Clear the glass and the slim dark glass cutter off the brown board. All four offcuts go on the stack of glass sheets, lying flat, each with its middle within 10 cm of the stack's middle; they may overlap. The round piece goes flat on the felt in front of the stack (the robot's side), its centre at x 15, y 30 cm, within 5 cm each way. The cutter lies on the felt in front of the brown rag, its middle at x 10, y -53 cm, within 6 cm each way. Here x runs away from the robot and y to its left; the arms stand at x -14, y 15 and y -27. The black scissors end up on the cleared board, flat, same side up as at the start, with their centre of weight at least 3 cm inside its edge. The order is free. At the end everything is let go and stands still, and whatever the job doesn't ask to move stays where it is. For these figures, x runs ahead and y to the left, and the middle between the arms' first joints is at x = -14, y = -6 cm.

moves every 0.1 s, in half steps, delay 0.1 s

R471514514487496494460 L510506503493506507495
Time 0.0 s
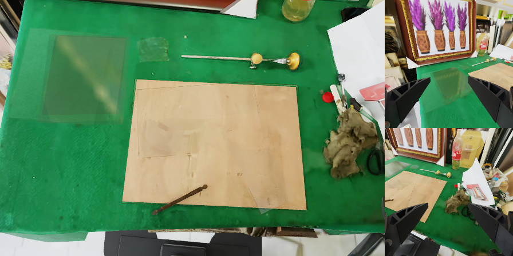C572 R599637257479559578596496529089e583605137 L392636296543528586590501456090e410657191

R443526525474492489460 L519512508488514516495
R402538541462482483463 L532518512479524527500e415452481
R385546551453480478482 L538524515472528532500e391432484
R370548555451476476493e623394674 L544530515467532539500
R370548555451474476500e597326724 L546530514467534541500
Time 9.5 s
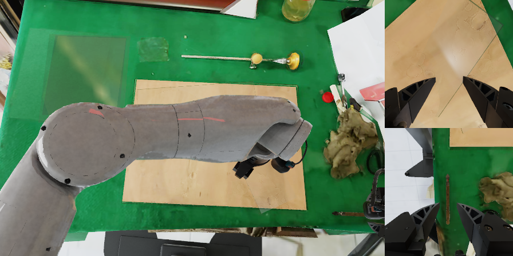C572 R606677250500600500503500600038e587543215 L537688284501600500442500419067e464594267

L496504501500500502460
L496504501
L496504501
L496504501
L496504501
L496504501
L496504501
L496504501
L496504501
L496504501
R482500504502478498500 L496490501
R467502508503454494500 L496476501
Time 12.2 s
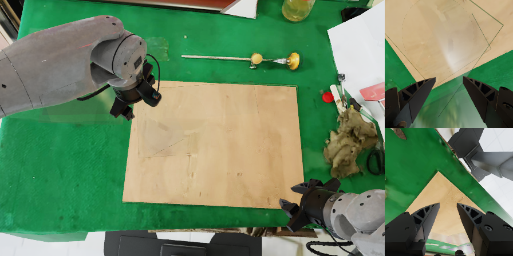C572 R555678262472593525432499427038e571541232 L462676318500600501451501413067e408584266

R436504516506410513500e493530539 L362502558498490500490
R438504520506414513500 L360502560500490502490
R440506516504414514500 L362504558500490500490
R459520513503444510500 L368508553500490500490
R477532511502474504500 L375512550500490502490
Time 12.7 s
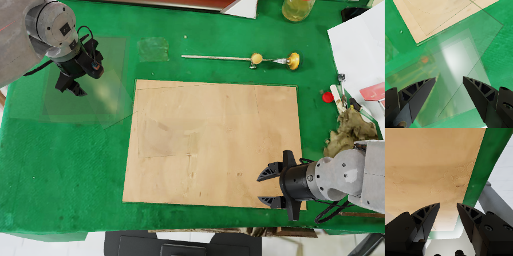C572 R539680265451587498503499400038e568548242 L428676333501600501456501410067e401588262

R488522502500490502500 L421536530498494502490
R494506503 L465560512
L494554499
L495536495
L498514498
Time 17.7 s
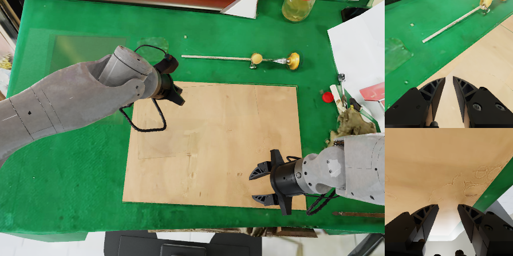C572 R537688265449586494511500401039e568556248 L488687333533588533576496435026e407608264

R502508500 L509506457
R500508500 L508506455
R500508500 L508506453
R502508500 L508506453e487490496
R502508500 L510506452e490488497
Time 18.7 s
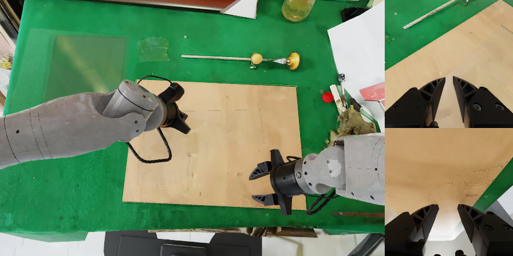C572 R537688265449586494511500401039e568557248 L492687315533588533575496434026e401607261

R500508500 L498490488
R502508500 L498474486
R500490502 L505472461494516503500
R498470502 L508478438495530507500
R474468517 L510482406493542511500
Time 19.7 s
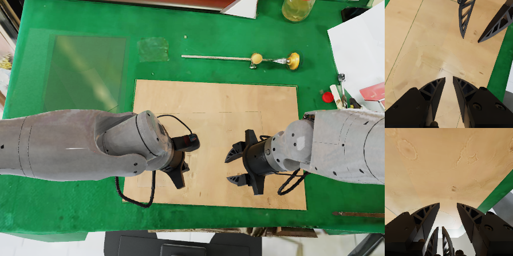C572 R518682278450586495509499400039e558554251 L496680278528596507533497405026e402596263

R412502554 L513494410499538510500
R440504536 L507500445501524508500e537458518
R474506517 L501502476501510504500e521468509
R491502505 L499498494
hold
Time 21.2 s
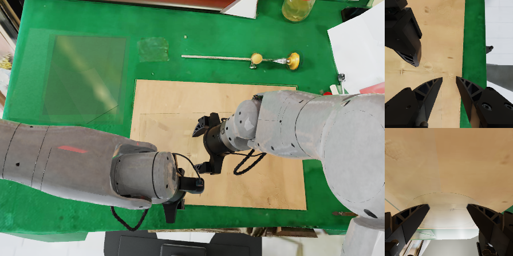C572 R500687289450587498503500400079e547561257 L494688262522598499502499400039e409588266

R500510500 L478506499
R502510498 L475506497
R502510498 L475506497e501470496
R503510496 L475506495e506464497
R503510496 L469506496
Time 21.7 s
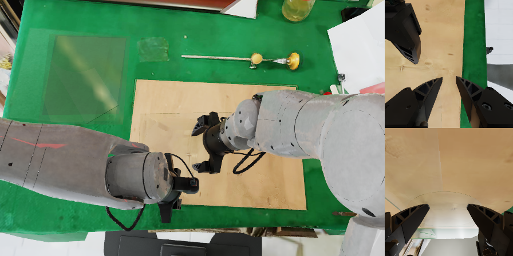C572 R499687290449586498503500400079e547561257 L492688262523597500502499400039e410581266

R503510496 L471506496
R503510496 L471504498
R505510495 L470504500e495476493
R505510495 L468504502e497472492
R505510495 L467502506
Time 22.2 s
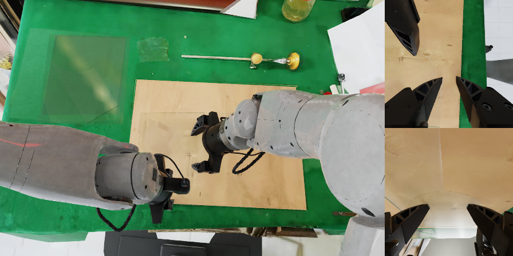C572 R499687290449586499503500400079e547562257 L487688262523597499501499400039e408576264

R505510495 L469502506
R505510495 L470502506
R505510495 L472502504
R505510495 L472502502
R505506495 L472502500
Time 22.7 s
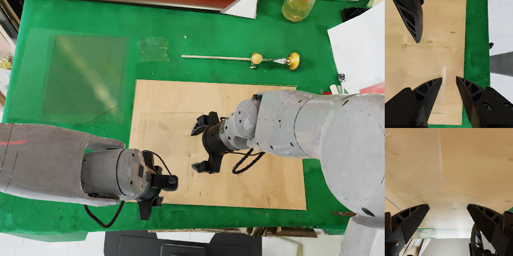C572 R499687290449586499503500400079e547562257 L480688263521598499501499400039e404573261

R505504495 L474502499
R505504495 L482502498e495490495
R505504495 L492502497e504492499
R505504495 L496502497
R505504495 L498502496
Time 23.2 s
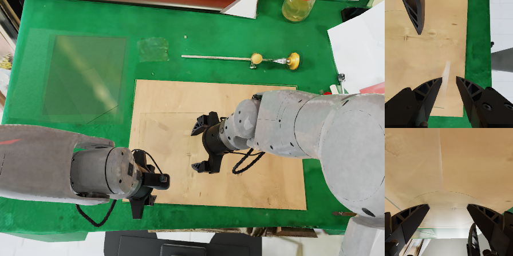C572 R499687290449586499503500400079e547561257 L476688264521598500502499400039e402571260

R505504495 L498502496
R505504495 L498502496
R505504495 L498502496
R505504495 L498502496
R505504495 L498502496
R505504495 L498502496
R505504495
R505504495
R505504495
R505504495
R505504495
R505504495
R505504495 L498502498498500500461
R505504495 L500502498498500500461
R505504495 L499502496498500500475
R505504495 L500498498500500500486
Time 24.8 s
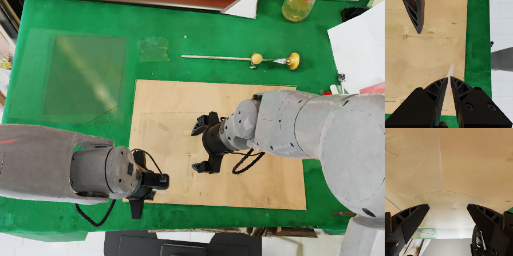C572 R499687290449586499503500400079e547561257 L476688264521598499502499400014e402571259

R505504495 L502498498500500500487
R505504495 L502498500500500500487
R505504495
R505504495
R505504495
R505504495
R505504495
R505504495
R505504495
R505504495
R505504495
R505504495
R505504495
R505504495
R505504495
R505506495 L497500490
R503508496 L494498483
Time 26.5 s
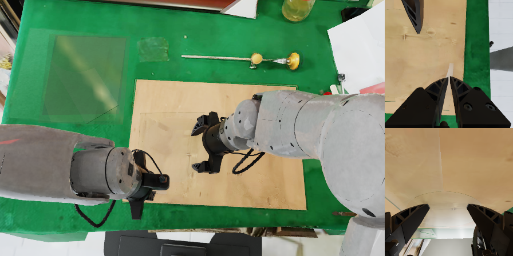C572 R499687290449586499502500400079e547561257 L476688263521598499502499400013e402571259

R505508495 L491492479
R505510495 L492488483
R505510495 L493466491
R505510495 L494446497
R505494495 L483444538502494500490
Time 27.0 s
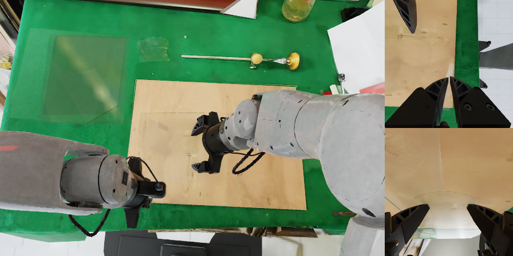C572 R499687290449586499503500400079e547561257 L474683259520598498501498400013e399569256

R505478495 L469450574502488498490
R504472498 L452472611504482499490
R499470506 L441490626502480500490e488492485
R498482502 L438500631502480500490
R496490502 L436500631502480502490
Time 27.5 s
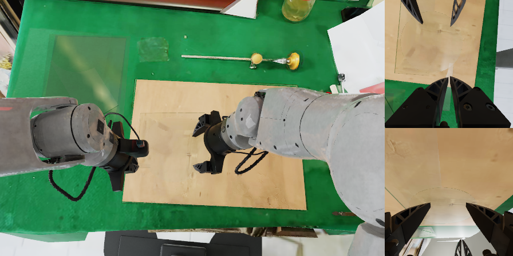C572 R500683289451587498503499400079e547558255 L465675280522598500512497401013e394564251

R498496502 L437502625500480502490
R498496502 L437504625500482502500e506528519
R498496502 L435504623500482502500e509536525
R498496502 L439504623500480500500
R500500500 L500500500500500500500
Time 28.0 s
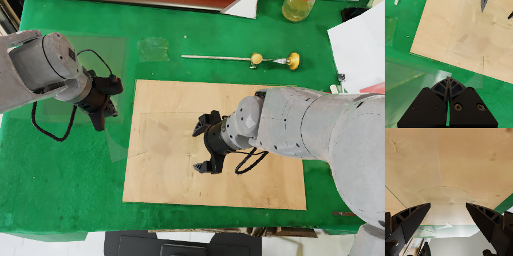C572 R500683289451587498503499400079e547557255 L449675313521598504529497404000e396568254

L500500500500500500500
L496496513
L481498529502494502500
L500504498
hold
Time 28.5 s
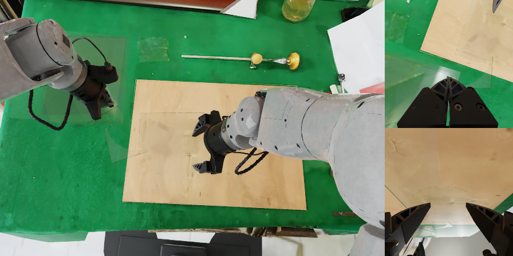C572 R500683289450587498503499400079e547557255 L447675316521598504531497405000e398569256

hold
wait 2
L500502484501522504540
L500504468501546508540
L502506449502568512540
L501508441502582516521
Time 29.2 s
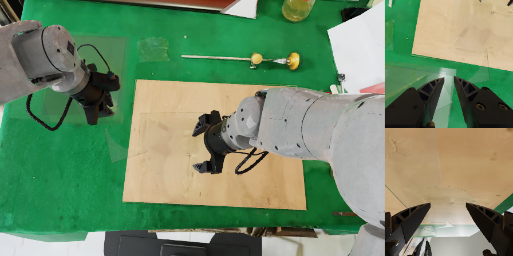C572 R500683289450587498503499400079e547557255 L448676312518598500507498400037e399567256

L500508436504586518508e503486496
L502506437508586515500e495490491
L508506436507584509500
L504506439509584509500
L501514458507556507500
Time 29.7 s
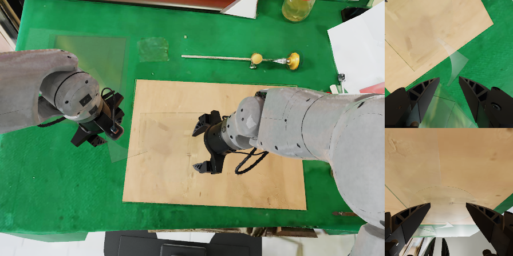C572 R500683289450587498503499400079e547557255 L448678296503600498433500425051e401563255

L501520474504530503500e494508501
L498514488502514502500e492512501
L503506492
hold
hold
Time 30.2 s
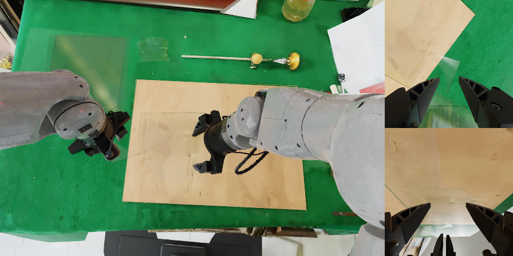C572 R500683289450587498503499400079e547557255 L448681291500600501419500441051e401563255

hold
L503524496500496500500
L505548491498492500500
L503544490
L501528494
L500518498
L500514500e494514503
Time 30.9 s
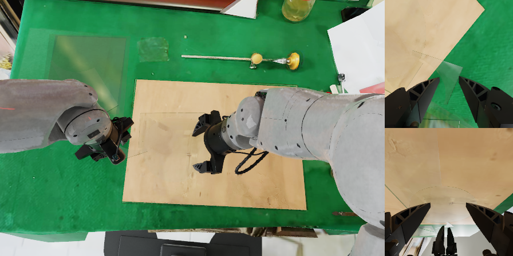C572 R500683289450587498503499400079e547557255 L449688290500600500421500438051e402567258

L498508500e492510501
L500506500
L498504498
L498504498
L498504498
L498504498
L498504498
L498504498
L498504498
L498504498
L498504498
L498504498
L498504498
L498504498500500500460
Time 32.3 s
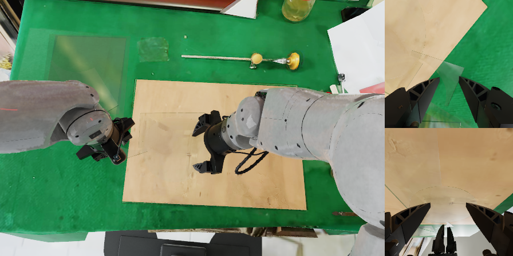C572 R500683289450587498503499400079e547557255 L449689290500600500421500439051e402568258

L498502498500500500460
L498502496500500500463
L496498499500500500469
L496498499500500500469
L498498498500500500469
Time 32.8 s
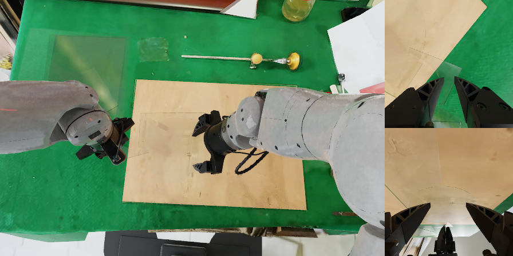C572 R500683289450587498503499400079e547557255 L449689291500600500421500439032e401568258

hold
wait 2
L498486498
L498474500
L499450506
L497432510
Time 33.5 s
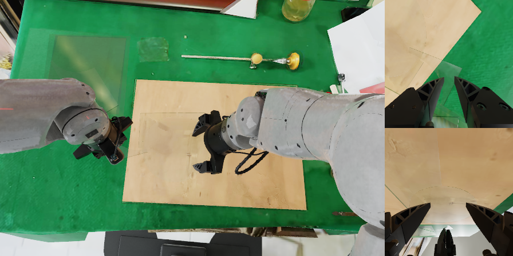C572 R500683289450587498503499400079e547557255 L448685290500600499421499439032e400566257

L477446555
L456468596e486516498
L435486623502500500490e494536513
L435496625
L431500626
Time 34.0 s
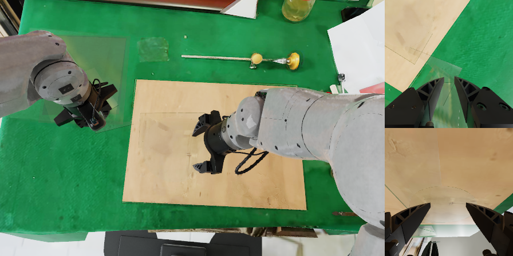C572 R500683289450587498503499400079e547557255 L438675309501600499420500441031e399568256

L434500627502500502490
L438506619e542568543
L443514610500502502490e554586546
L468542567
L489566528
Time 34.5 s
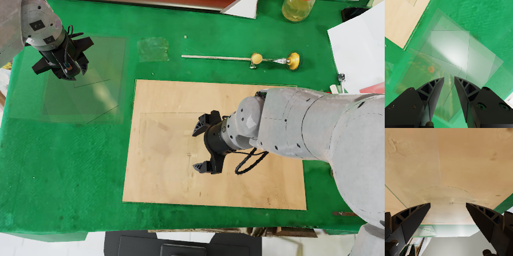C572 R500683289450587498503499400079e547557255 L422676339500600500419500442031e408581265

L502556504
L502534500
L502514500
L500504500
hold
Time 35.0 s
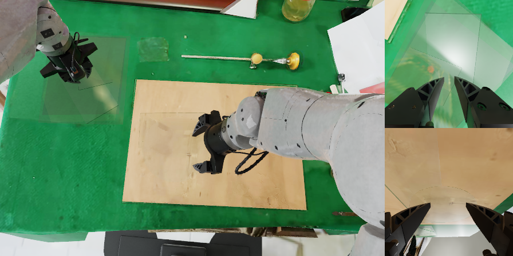C572 R500683289450587498503499400079e547557255 L421685341500600500419500442031e413589268

hold
R474498499 L502500502502500498514
R447496499 L502500502502500498514
R413494499 L500478500500498500511
R399494499 L500456500
R421498498e448506503 L521446477500510500500
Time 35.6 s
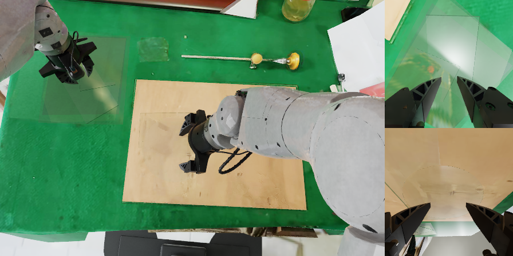C572 R489682289451587499502499400079e542558256 L421683340500600499419500441043e411587267

R451506498e460508503 L542448450500518498500
R480508499 L564466417498528498500
R492504499 L574482400498534498500
L583492389496536499500e451482466
L581492389498536500500e458496471
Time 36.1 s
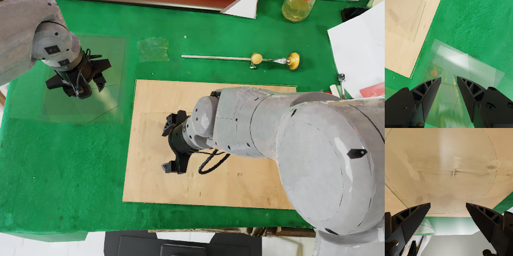C572 R480683288450587498503500400079e535559256 L435675322499600498408499460043e403575261

L587494388498536496500
L584494386496536499500
L579494395496534501500
L576496400498536500500e507504505
L550516437498522500500e505520509
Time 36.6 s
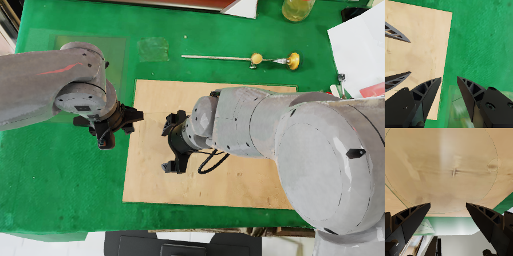C572 R480683289450587498503500400079e535559256 L456674294498600495400498491043e398573257

L526538468498508498500
L507528489
L501510492
hold
hold
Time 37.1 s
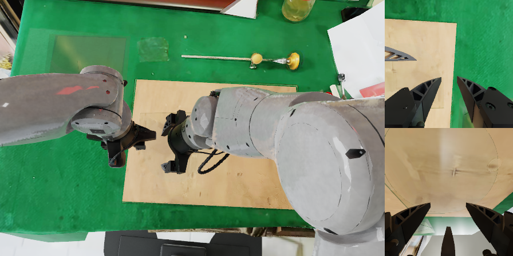C572 R480683289450587498503500400079e535559256 L461678288498600495400498498043e399576259

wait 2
R498512496 L498528498
R495524495502502500500 L496554497
R497524494 L495548493
R499518494 L497530494
R502510498 L500518500
R502504502 L500514500
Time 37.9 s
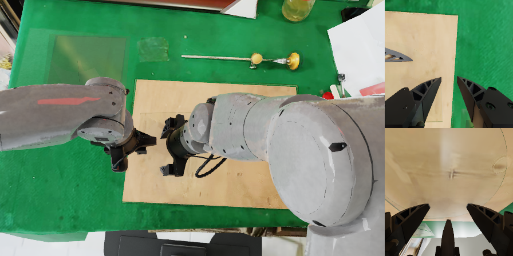C572 R479687287450587499502500400079e534562258 L460687287499600495400499498043e400580261

R502502502 L500508500
hold
hold
R504500501
R504500501
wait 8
R502504500 L501502506
R502508500 L499502510
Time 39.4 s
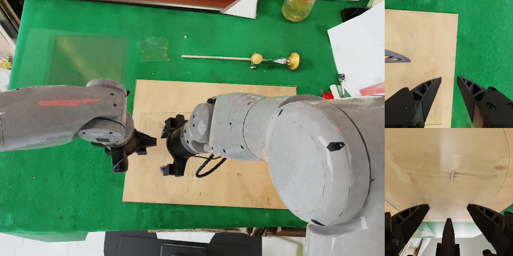C572 R479687288450587499502500400079e534562258 L460688287499600495400498498043e400580261

R500508500 L500502514
R502510500 L498502516
R502510500 L498502516
R502508498 L498502516
R502508498 L498502514
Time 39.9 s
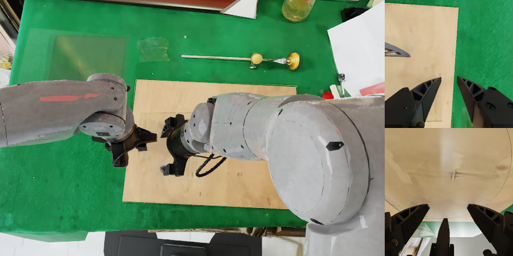C572 R479687288449586499502500400080e534562258 L460688290499600494400499498043e401580261

R502508498 L498502514
R502508498 L498502516
R502508498 L497502521
R502508498 L497502523
R504510498 L497502525
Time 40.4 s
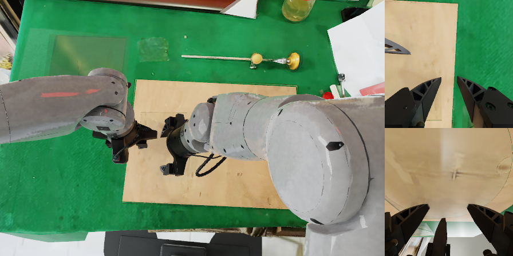C572 R479687288449586500502501400080e534562258 L460688291499600493400499499043e402581262

R500500500500500500500 L500500500500500500500
R500500500 L500500500
L498504500
L499502496
L499500494
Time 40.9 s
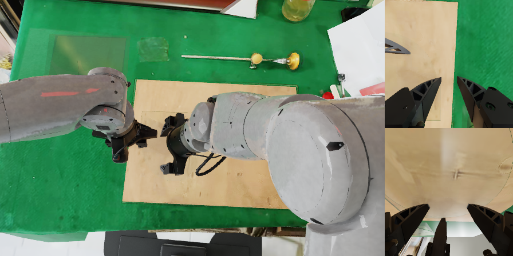C572 R478687289449586500502501400080e534562258 L460688292499600493400499499043e402581262

hold
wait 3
R501506496 L498500502
R503512492498500498500 L499502504502498502500
R503512492 L497502506
R503510494 L497502506
